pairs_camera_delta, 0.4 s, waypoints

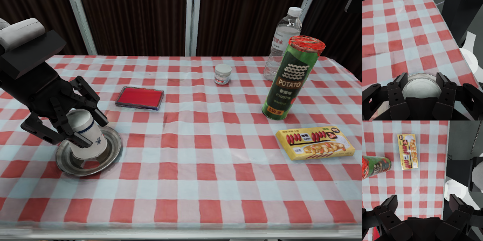R 225 -114 219, 0 73 68, 4 68 -73, 85. L -172 19 383, 60 67 43, -26 68 -69, 50. Camera 377, 2 -69 -72

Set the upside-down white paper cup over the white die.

R: position x=+0 y=+0 z=+0 | L: position x=-5 y=+11 z=+16 rotation rx=+1.0 ry=+0.6 rz=+0.2 grip=-1
